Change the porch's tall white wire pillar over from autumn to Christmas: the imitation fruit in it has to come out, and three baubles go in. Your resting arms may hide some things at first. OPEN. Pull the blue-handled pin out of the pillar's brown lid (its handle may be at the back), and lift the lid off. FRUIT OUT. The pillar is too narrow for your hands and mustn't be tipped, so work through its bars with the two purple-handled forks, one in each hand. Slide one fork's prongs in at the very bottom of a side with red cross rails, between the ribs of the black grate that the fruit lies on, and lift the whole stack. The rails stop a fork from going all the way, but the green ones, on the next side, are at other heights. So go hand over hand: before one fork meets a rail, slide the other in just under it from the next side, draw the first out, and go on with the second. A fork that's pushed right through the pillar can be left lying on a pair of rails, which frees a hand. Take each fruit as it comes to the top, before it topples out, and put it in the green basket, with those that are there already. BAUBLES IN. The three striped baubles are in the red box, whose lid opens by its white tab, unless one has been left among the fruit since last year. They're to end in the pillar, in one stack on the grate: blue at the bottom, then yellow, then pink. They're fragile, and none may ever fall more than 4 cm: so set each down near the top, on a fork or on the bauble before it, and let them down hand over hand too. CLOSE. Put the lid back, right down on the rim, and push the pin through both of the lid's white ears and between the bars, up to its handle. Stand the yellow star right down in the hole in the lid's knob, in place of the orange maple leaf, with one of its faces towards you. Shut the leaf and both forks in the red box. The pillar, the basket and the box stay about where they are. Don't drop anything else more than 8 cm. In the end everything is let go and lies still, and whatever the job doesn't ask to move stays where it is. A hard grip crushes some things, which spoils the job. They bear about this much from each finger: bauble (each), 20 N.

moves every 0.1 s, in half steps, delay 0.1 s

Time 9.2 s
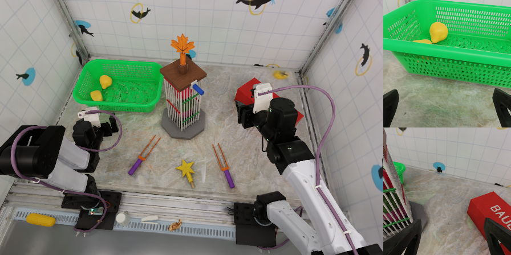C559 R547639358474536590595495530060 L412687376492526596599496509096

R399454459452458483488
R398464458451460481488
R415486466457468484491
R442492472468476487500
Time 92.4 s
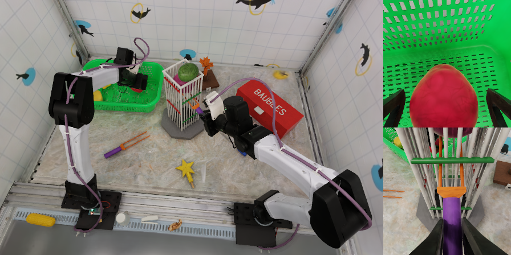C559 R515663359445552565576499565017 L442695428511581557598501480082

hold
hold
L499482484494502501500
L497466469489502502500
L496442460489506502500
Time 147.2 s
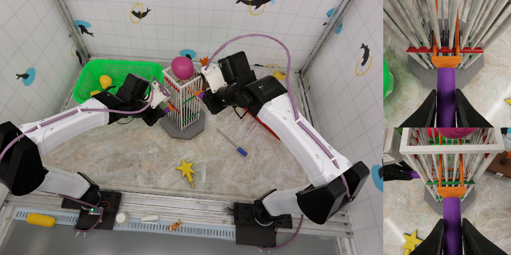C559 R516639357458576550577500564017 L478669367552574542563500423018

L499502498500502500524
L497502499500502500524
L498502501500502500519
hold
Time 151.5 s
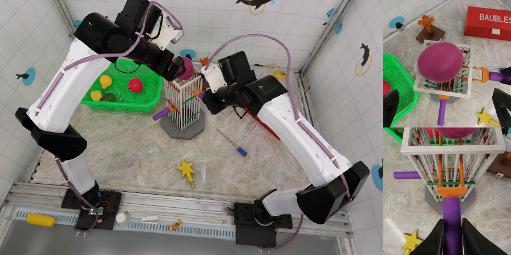C559 R516639357457576550576501565017 L489615374547572551573501431095

hold
hold
L519506526511498488500
L535512551522498479500
L535508551522498479500
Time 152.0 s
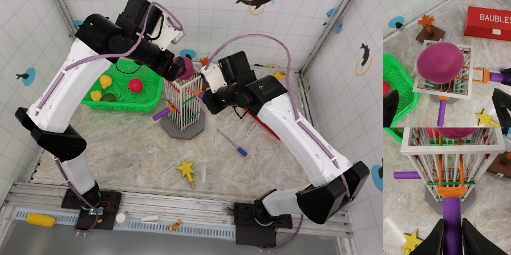C559 R516639357457576550576501565017 L490618375547572551573501432095

L534488554526498474500
L530474552530496472500
L525492543522496479500
L521502537515498486500
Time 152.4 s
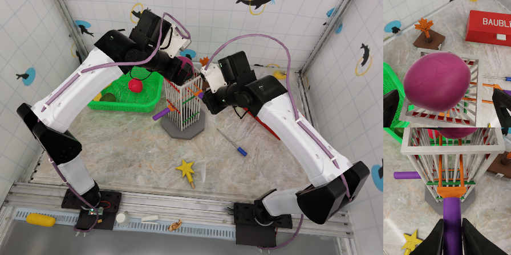C559 R516639357457576550576501565017 L495625380549568554573501432095

L517500534511498488500
L517510534509498492500
L511518526504498495500
L506518520
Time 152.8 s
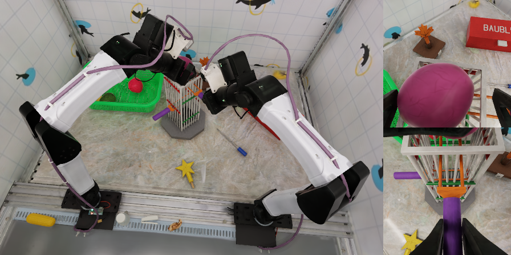C559 R516639357457575550576501565017 L497627383552565556573500432095

L503514517
L502508515
L502504515505498497495
L501502513505498497495
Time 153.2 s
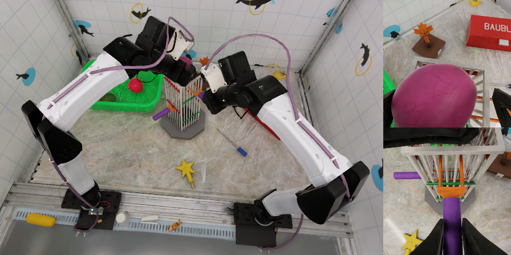C559 R516639357457575550576501565017 L498629384551565556573500432095

L500504514503498498491
L500502512503500498491
L499496510503500498491
L498498508502500499491
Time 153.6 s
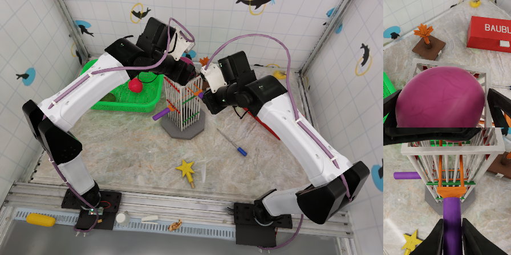C559 R516639357457575550576501565017 L498629385552564557574501432083

L496498505502500499491
L497500502500500500491
L498500501500500500491
L499500498500502500495
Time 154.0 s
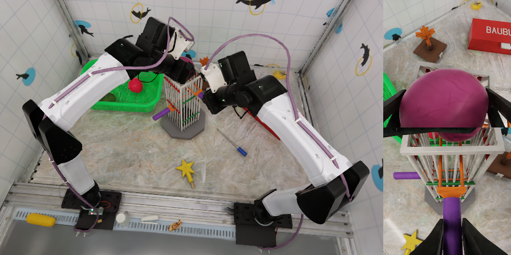C559 R516639357457575550576501565017 L498629386552564557574501433078

L499500498500502500495
L495492492495502503495
L488484484491500508506
L495456492496500505500
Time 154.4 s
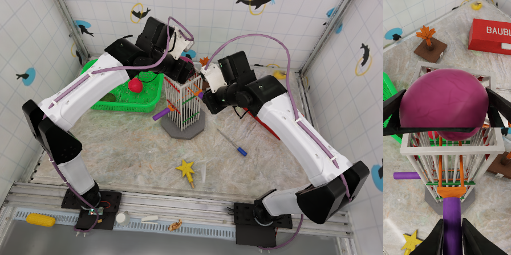C559 R516639357457575550576501565017 L498629386551564558574501433077

L502434499502500499500
L501454497
L496484490
L494508487493502507500
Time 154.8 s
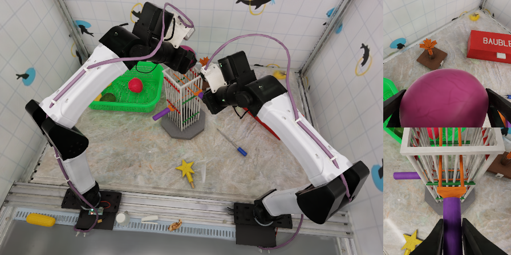C559 R516639357457575550576501565017 L499619387553560560574500433078

L495510489493502507500
L496506490493502504500
L497502492
L497498492
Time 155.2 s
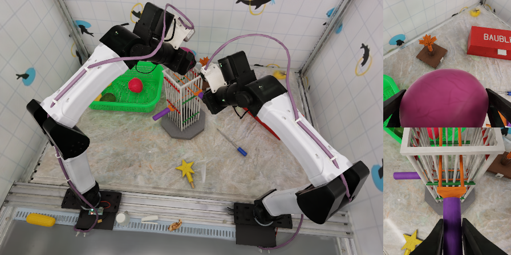C559 R516639357457575550576501565017 L498621386552563558574501433078

L500500496
hold
hold
hold
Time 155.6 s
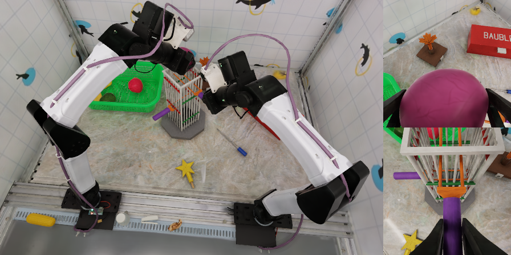C559 R516639357457575550576501565017 L498620386551564557574501433078

hold
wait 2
R509502485 L488490500500498500500
R520504471496498498490 L473484503
R528504459 L461476506501494502500
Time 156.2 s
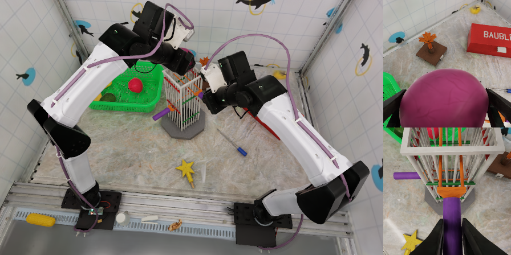C559 R516639357457575550576501565017 L498621386551564557574500433078

R536508449495498496490 L455474507499494503500
R543520440492498495490 L450468508500494500500
R547530435489498493490 L447468510498492501500
R543534437487498494490 L437482520496490500500
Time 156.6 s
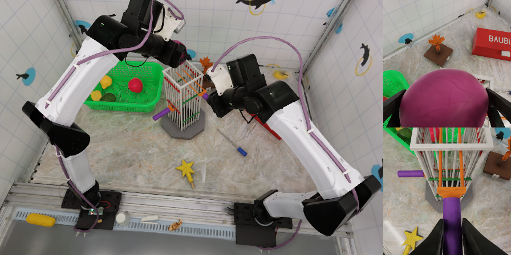C559 R520635353456573553576499565017 L491614388549563560577500437078

R542534438487498494490 L428488529496486500500
R534534445487496494490 L435498529493488500500
R536534444487496494490 L437512535493486500500
R538534441487496494490 L442520539492486498500
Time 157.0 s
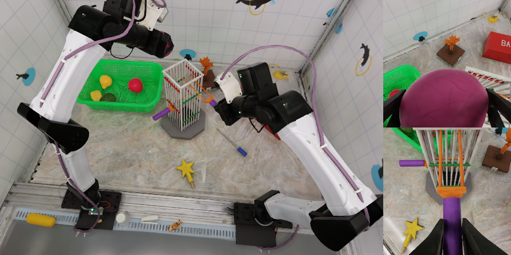C559 R525635346456573552576499565017 L479611394545563564583498444078

R541536434487496494490 L439530545490484499500
R531534445484496493490 L457532534491490501500
R529530449488496496490 L462548533487490501500
R530528453491496496490 L464558532485488502500
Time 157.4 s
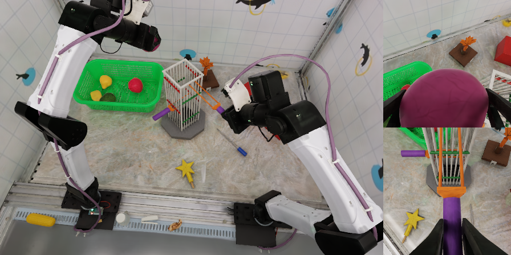C559 R529635341456573552576499565017 L470612400540563566587497451078

R534526448492496498490 L453570541483484503500
R527526452491496496490 L463562535485486502500
R524542459494498499490 L467564535487486501500
R523562465496500500490 L467566535487486501500
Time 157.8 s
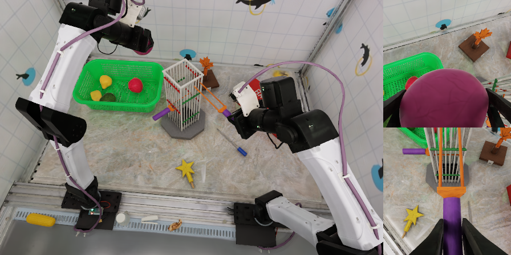C559 R534634336455571554576498565017 L462620405533569564591495458078

R525570468501502502490 L461574539487482501500
R514546482 L467558537490484499500
R507548493510500505490 L470564535488482500500
R504562502511502507490 L472570534488480500500
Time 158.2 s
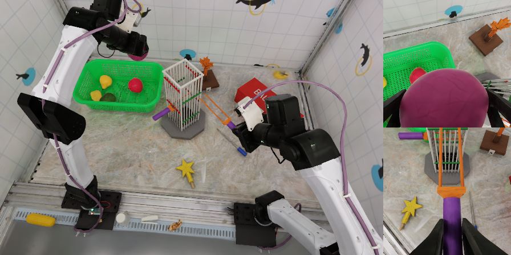C559 R538642331456571556577498564017 L456630409528575560593494464078

R507584503509504506490 L465584534485478502500
R504560502509504506490 L469572529488480503500
R498554508509504506490 L468574527488478503500
R493556511509504506490 L467578526487476506500
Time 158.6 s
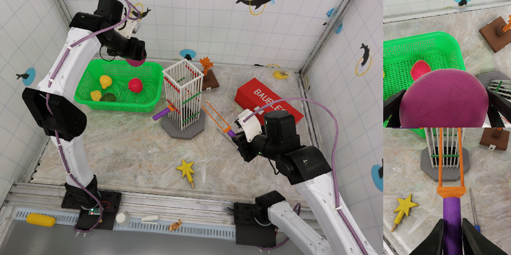C559 R539653330456567559578496563017 L452640412524580555595492471078

R493576511506504506490 L461590524484474508500
R496562509503506505490 L466578521488478507500
R496548509505506504490 L466584514485476507500
R494540513507506503490 L468584509485474510500
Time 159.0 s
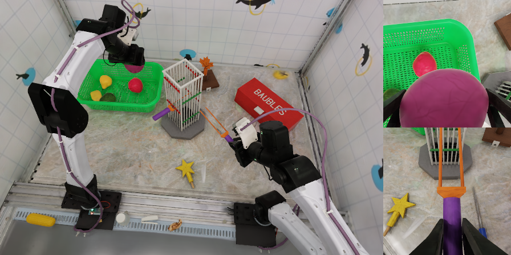C559 R538662330454565560578497563017 L448651413518585549597492479078

R493550511503506501490 L466594510483472511500
R499544510500506500490 L469580507486476509500
R501540509500506500490 L470586498485476510500
R499540510500506500490 L473586491483474511500
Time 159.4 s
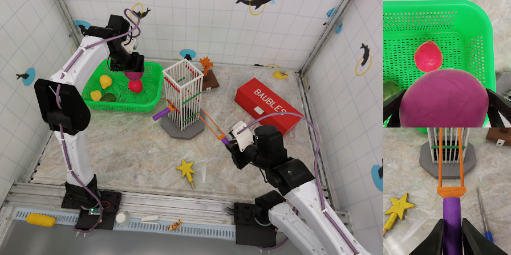C559 R537667331453564561577497563017 L445662414512590543599493488078

R498548508497506499490 L473594486481474512500
R493544511490504495490 L478604483481476512500
R489536516486502492490 L483608480484478512500
R488530519485502491490 L487592482488482510500
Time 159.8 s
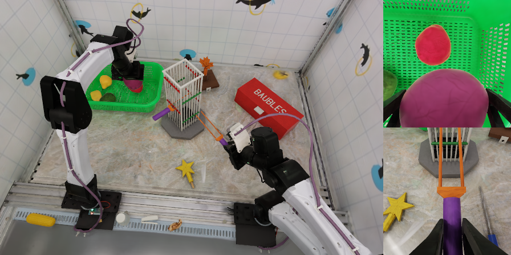C559 R535672331453566559577498564017 L443674411505594535600495497078

R495512515492504495490 L490578492494486509500
R497492514 L492568498498490508500
R502488511506506501490 L494564499500494507500
R501490509506504501490 L494556499500494507500
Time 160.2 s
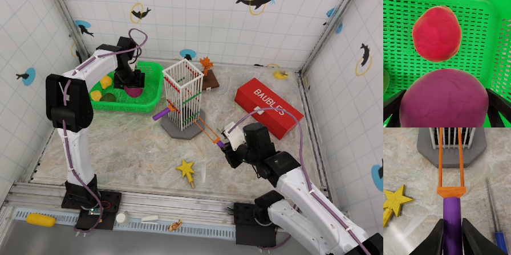C559 R534676333455572553576500565017 L442684410503595531600497501078

R503490508504504500490 L494548494497496507500
R503490508504504500490 L494542490495496508500
R501492506 L493540485495496508500
R502496503 L491542482494496509500
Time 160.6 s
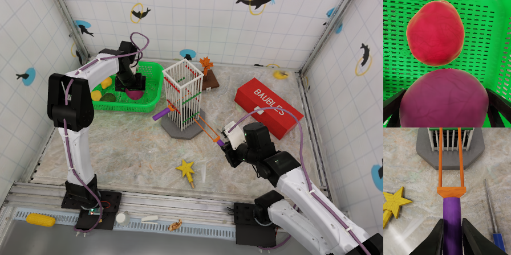C559 R534676333456571554577499564017 L442688410503595531600497501078

L492544479492496510500
L492542479492496510500
L490540480494496509500
L491536482494496509500
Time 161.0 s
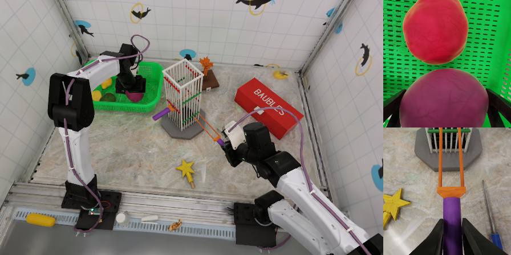C559 R534675334456571555577499563017 L441691409502596529600497502078

L493530485495496508500
L493524488495496508500
L494524487495496508500
L493524485495496508500
L491524486495496508500
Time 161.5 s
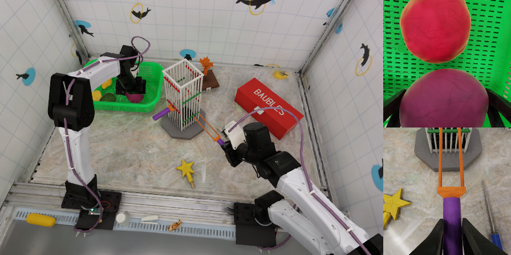C559 R534675334456571555578499563017 L441692408502596529600498502078

L494520487495498508500
L497514492496498505500
L501506494
L502502496
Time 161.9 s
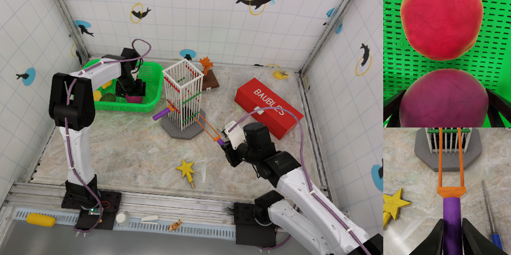C559 R534675334456571555578499563017 L440695407499596527600500503078

hold
hold
hold
hold
R494496509497500499490 L501500497500500500519
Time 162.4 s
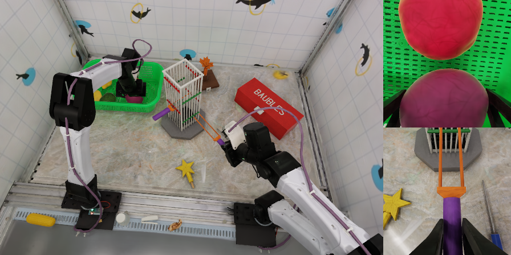C559 R534675334456571555578499563017 L440695407498596527600501503078

R486490518494500499490 L501500497500500500519
R481486526493498497490 L499500498500500500512
R479484530493498497490
R482488523
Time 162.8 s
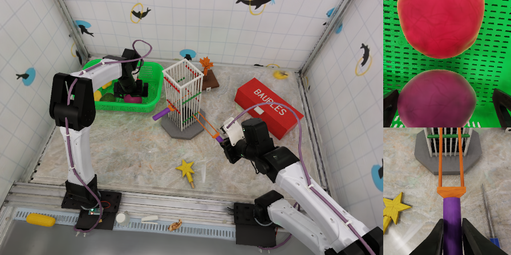C559 R533673336457572554577499563017 L440695407498596526600501503095

R482490521496498498490
R485488517 L498476489497502502500
R487490517 L495456477492502503500
R490496514497500499490 L498436478496504500500
